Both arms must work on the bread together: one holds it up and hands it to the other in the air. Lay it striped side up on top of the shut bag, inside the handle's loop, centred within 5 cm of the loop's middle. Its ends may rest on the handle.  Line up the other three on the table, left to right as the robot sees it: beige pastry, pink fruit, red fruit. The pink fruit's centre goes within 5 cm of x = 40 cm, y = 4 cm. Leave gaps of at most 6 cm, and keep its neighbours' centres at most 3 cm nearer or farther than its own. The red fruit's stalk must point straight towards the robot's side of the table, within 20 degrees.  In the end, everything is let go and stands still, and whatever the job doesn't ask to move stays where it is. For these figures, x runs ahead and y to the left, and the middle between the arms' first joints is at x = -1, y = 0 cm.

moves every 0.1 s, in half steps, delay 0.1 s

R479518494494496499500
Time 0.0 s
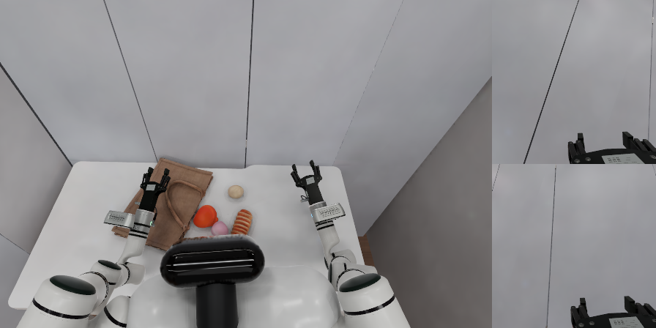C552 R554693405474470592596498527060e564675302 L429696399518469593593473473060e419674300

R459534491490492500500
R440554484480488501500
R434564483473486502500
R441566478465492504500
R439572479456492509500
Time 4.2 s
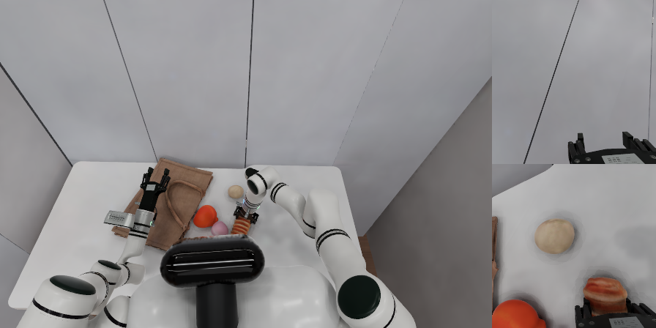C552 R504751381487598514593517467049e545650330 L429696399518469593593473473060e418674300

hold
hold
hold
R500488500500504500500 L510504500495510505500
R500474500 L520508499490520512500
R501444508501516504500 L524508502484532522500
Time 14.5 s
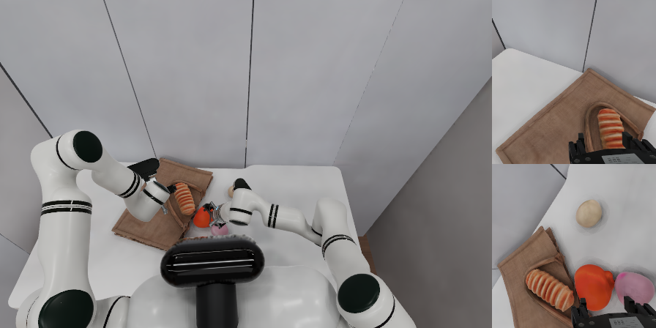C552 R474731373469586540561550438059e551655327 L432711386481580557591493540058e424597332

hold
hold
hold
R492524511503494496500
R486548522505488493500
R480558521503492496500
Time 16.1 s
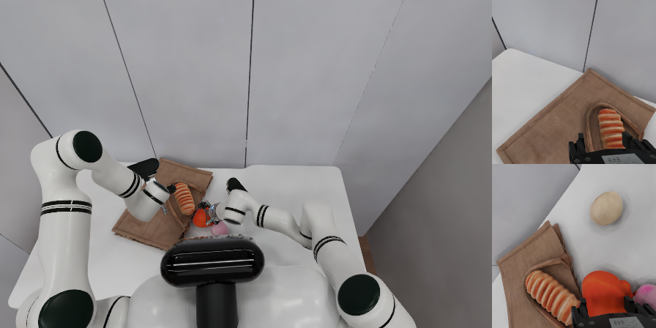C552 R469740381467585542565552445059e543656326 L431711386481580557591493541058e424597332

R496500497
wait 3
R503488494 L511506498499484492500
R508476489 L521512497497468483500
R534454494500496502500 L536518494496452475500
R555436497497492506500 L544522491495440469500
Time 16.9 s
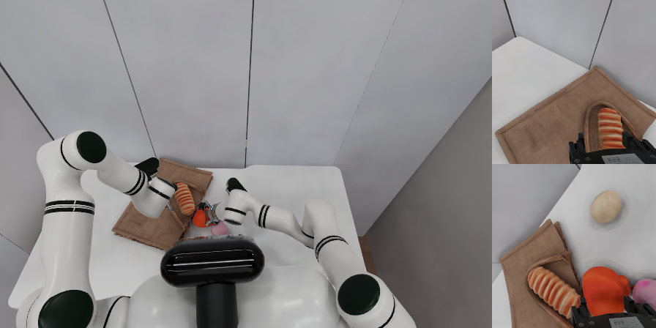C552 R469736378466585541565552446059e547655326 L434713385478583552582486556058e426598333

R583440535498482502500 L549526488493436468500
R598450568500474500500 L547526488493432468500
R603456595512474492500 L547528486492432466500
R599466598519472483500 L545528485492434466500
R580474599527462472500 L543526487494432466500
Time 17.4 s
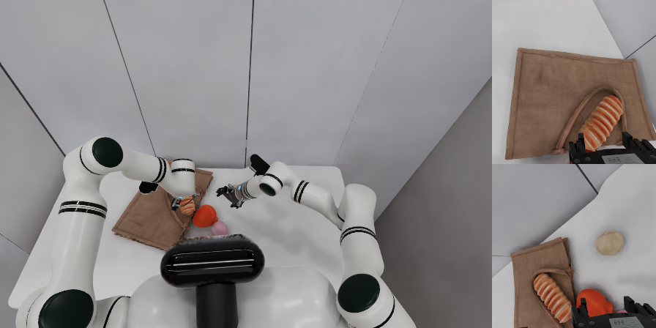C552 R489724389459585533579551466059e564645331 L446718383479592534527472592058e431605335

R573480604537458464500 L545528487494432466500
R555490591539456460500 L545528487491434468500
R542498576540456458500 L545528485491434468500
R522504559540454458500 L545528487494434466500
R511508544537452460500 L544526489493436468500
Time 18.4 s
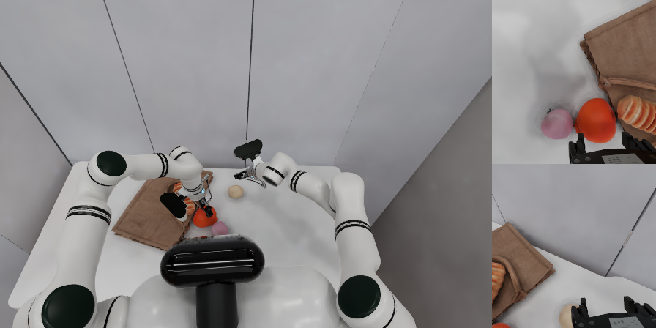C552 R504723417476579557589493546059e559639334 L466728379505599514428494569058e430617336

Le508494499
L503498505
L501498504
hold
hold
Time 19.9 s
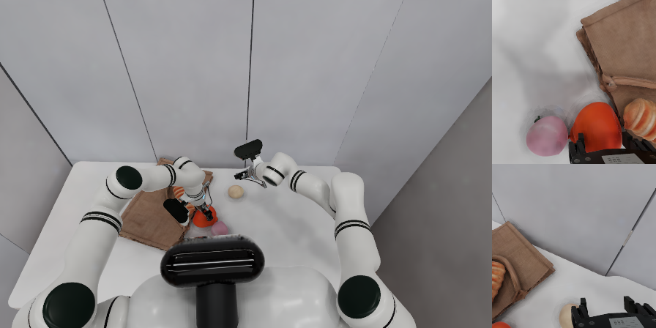C552 R504723417477579557589493546059e559639334 L465742382504599515428492569058e435629335

L505510495498500500494
L513504506503510496489
L522502516505518493492
L536502526512526490495
L546504530516534489500
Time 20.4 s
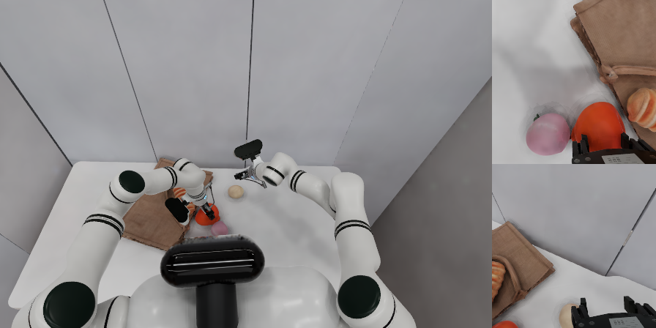C552 R504723417477579557589493546059e559639334 L469743385509598518435492576048e436632335

L555504524515540493500
L558504516517540497500
L565504499514542500500
L567504487513544504500
L570504469509544506500
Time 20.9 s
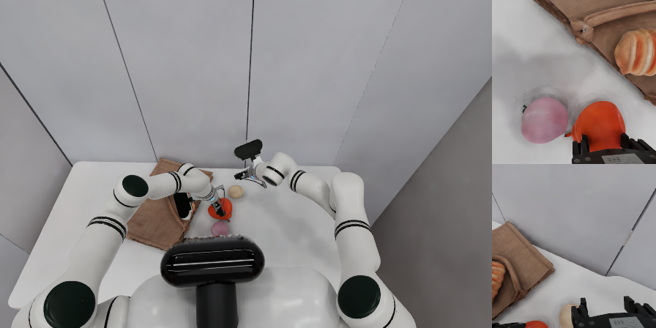C552 R504723417477579557589493546059e559639334 L482743390520594527468481593048e438635334

L571504453505548509500
L567504440498546510500
L562504432496542510500
L553506428492536509500
L547506425492536509500
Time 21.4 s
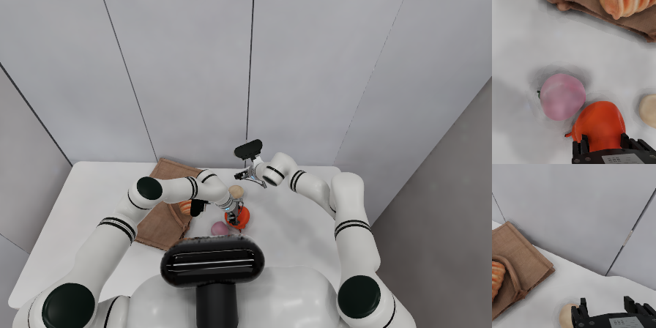C552 R504723417477579557589493546059e559639334 L498743380523595521508476597048e446635333

L538506433491526507500
L530506442491522507500
L516506464493512503511
L505506481496502501511
L500504490498500502508
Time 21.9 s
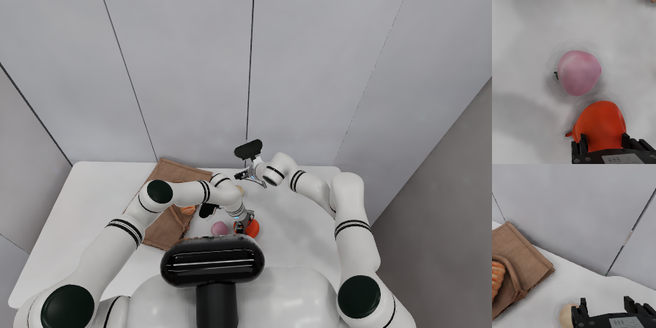C552 R504723417477579557589493546059e559639334 L506743369522597513527481594054e451635331

L499502494
hold
hold
hold
hold
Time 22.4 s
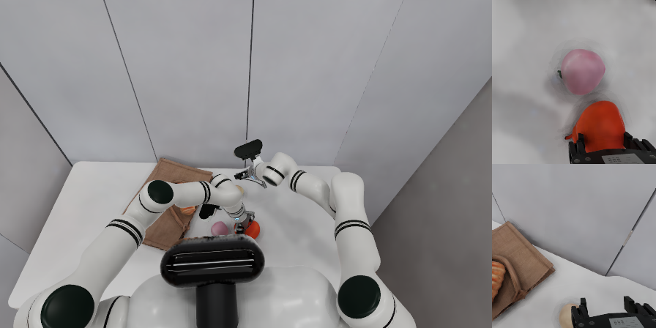C552 R504723417477579557589493546059e559639334 L505744368521597512528482594058e449633332

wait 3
L498488498
L494476497
L479448506499502494500
L461428514498504487500
R495514483502500500500 L425428534495502479500
R490530466504498501500 L397438543493504472500
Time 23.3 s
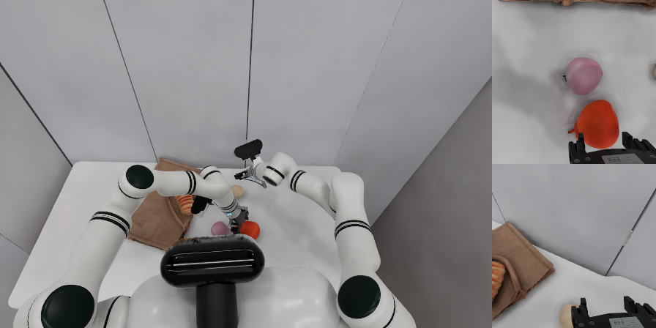C552 R504723417477578558589493545059e559640334 L501733366528596508531483594058e439627335

R481550444504494501500 L373454541494498479500
R477558435504494501500 L369460528493494485500
R477554435502494500500 L373462517499494494500
R481544446502496500500 L372464515504490503500
R491524470 L375464505506492513500
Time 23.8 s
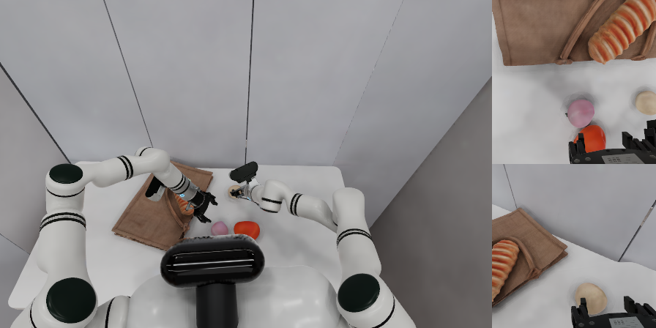C552 R500734405475576561588491547059e562649329 L471721372541591504530482594058e408623331

R496512485 L376464501508490522500
L401468495510492526500
L423470497509494528500
L467476502507500515500e507452495
L492488509505502505500e506476499
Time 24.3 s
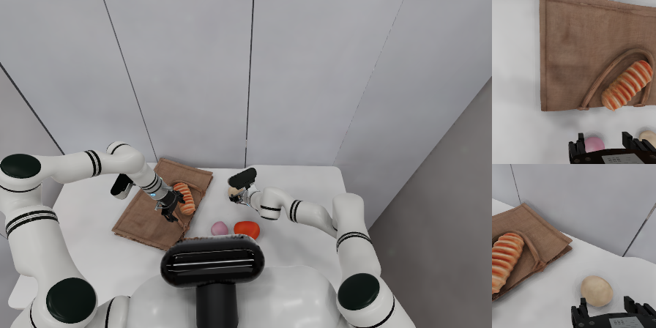C552 R500736402475576561587491548059e562652328 L446714370521597511527483595058e398609326

L505494507
L504498503
L502498502
L501498504
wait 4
R493518515
R485536528500504500500
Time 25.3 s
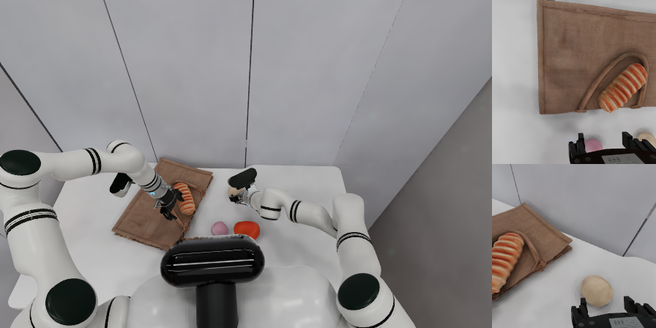C552 R499737403475575560587491548059e561652328 L446713371521597512528482595058e399606326

R484546536
R480548535
R489538531
R490524523
R494512513500500498494
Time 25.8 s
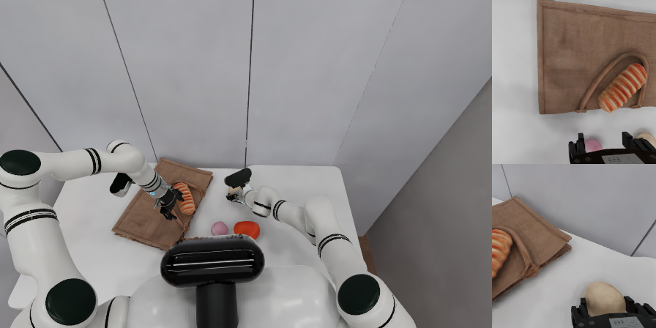C552 R496748410476576561588491547059e547655327 L446713371521597512528482594058e399606326

R497502506500502498494
R502498502500500500487
R502498500500500500487
R504498503500502500487
R504500503500500498487
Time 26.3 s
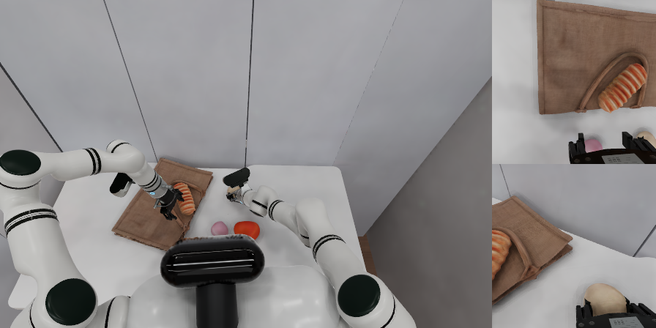C552 R495748411476576561588491546046e542655326 L446713371521597512528482594058e399606326

R504500503500500498494
R500500500500500500494
R498500500500500500494
R500500500500500500504
hold
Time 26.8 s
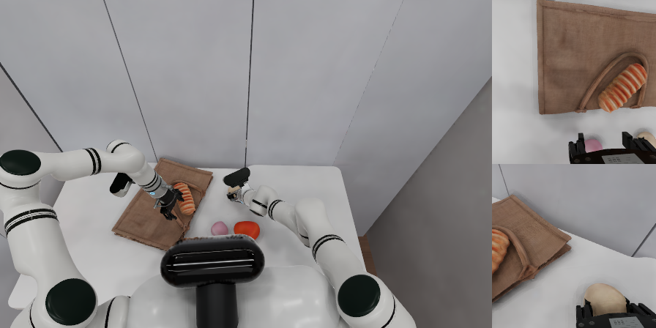C552 R495748412476576561588491546046e543655327 L446713371521597512528482594058e399606326

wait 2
R498486498500498500500
R495474495
R481452479502488500500
R470436460500482500500
R453438441500476498500
R443446429500472498500
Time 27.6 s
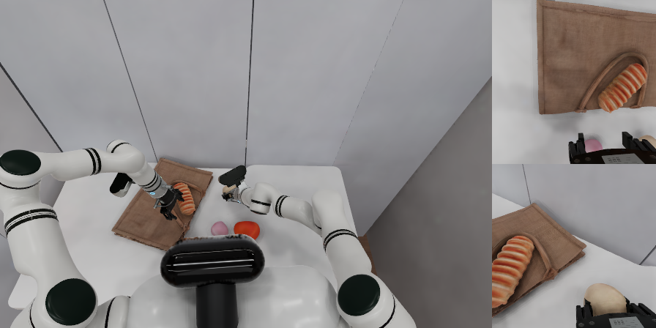C552 R489738405471576558583491554046e552650330 L446713371521597512528482594058e399606326

R431466415498468500500
R431478415500470500500
R429496415500468500500e495510495
R426508412500466500500
R428532413498470500500
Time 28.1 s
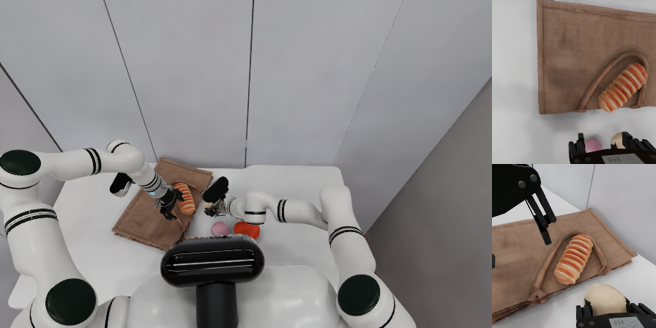C552 R472732384456576548565489576046e555648331 L446713371521597512528482594058e399606326

R430548413498468500500
R448556438498476500500
R466558462498484500500
R483548481498490500500
R491536490e489526482
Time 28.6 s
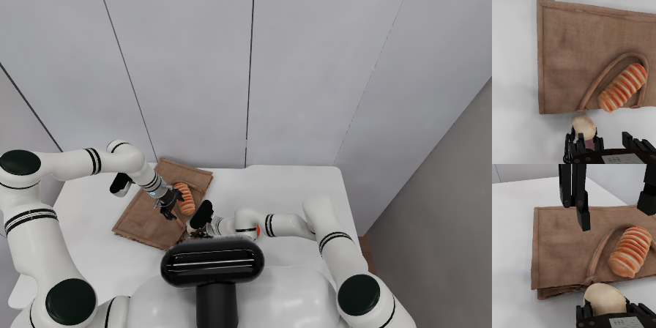C552 R459746367448577535546490588046e548654328 L446713371521597512528482594058e399606326

R496518499500498500514e498520486
R499508496498502502513
R498500500500502502509
hold
hold
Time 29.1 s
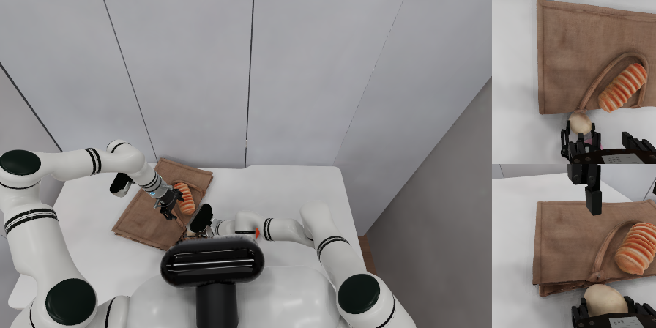C552 R459748368447577536545490589058e547657326 L446713371521597512528482594058e399606326

hold
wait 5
R507490495
R512482492
R529462487
R544446479
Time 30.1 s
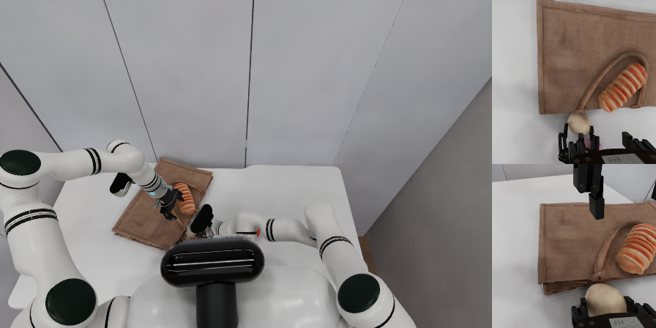C552 R460745365447577535545491589058e551656326 L446713371521597512528482594058e399606326

R562432472
R576426468
R582428469
R584432472
R571446478
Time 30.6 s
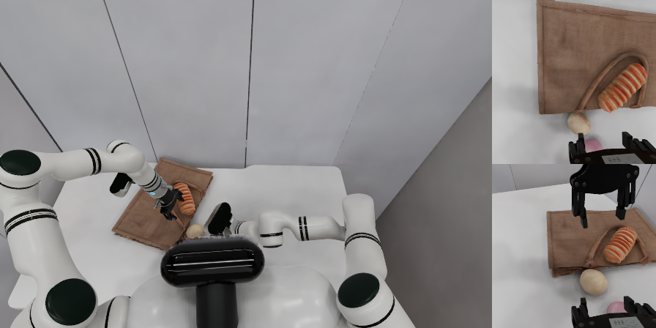C552 R475728356447577535545491589058e570650326 L446713371521597512528482594058e399606326

R556458481e558474483
R532478491
R513494498
R504500503
hold
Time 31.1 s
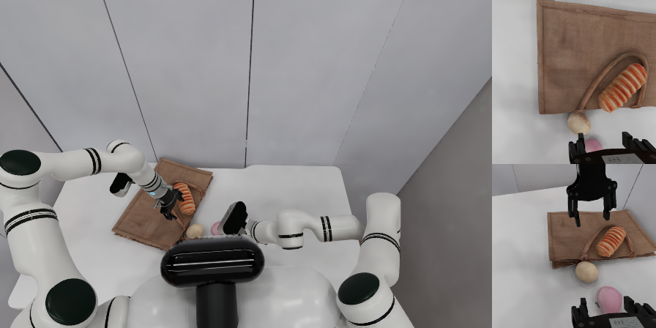C552 R484721353447577535545491589058e580645324 L446713371521597512528482594058e399606326

hold
hold
hold
hold
hold
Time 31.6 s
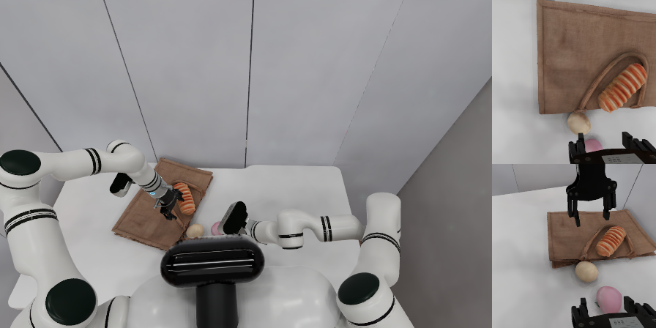C552 R484721353447577535545490589058e580645324 L446713371521597512528482594058e399606326

hold
hold
hold
hold
hold
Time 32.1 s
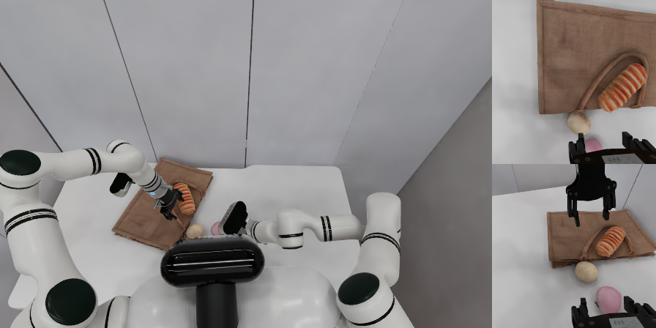C552 R484721353447577535545490589058e580645324 L446713371521597512528482594058e399606326

hold
hold
hold
hold
hold
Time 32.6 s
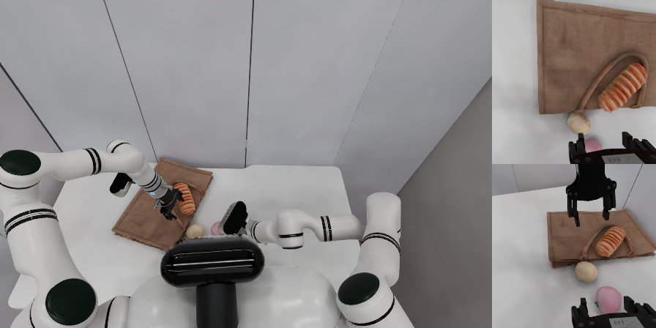C552 R484721353447577535545490589058e580645324 L446713371521597512528482594058e399606326

done
